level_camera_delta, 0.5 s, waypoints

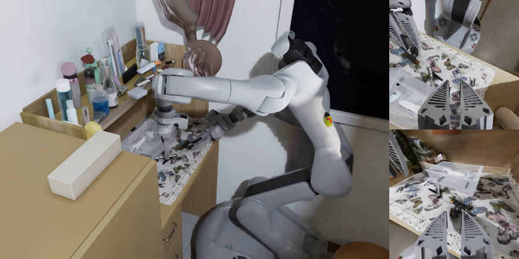R 2 1065 1424, -74 67 2, 3 1 100, 44. L -122 981 1239, 0 100 0, 3 0 -100, 32. Camera 1090, 0 56 83, 100 0 0

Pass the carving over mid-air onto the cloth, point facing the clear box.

R499505502501501500492 L500500500500500500501
